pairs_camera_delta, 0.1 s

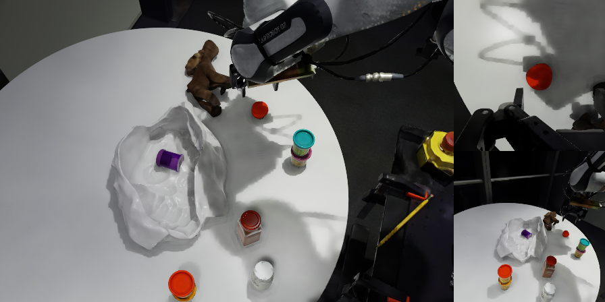R 78 -147 1051, 1 49 87, -97 21 -10, 73. Camera 972, 0 -49 -87

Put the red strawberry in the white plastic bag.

position x=+4 y=-2 z=+21 rotation rx=-0.4 ry=+2.0 rz=+5.2 grip=-1
